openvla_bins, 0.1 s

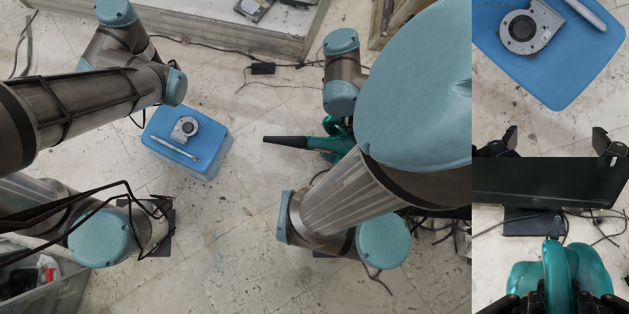R 362 -98 789, 42 51 75, -33 86 -40, 31. L -235 -225 809, 3 23 97, -97 23 -2, 87. Camera 941, -2 -17 -99

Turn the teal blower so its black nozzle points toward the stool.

128 125 131 121 127 127 0 128 128 128 128 128 128 255
